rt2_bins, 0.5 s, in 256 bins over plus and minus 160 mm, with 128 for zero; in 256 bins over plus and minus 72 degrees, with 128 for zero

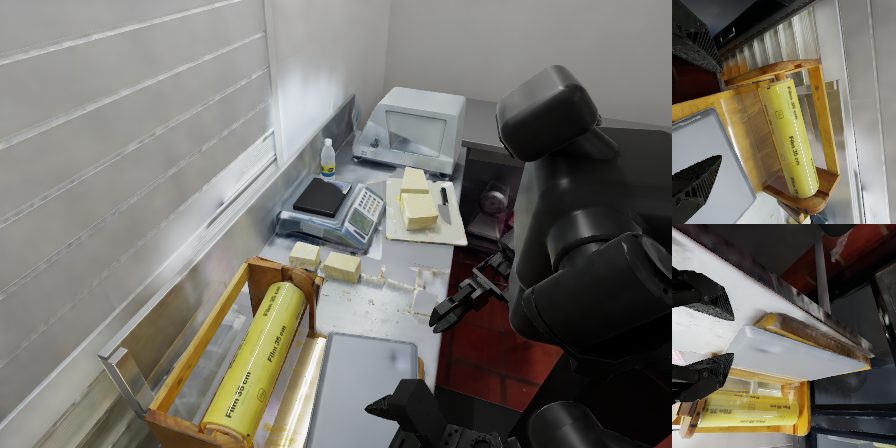R 152 -65 80, 61 64 -46, 32 34 89, 43. L 269 343 259, 79 -19 -59, -25 -97 -2, 95. Camera 199 601 888, 26 -75 -61, -94 -33 1

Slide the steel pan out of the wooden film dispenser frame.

0 136 140 118 128 128 128 142 128 128 128 128 128 128 0
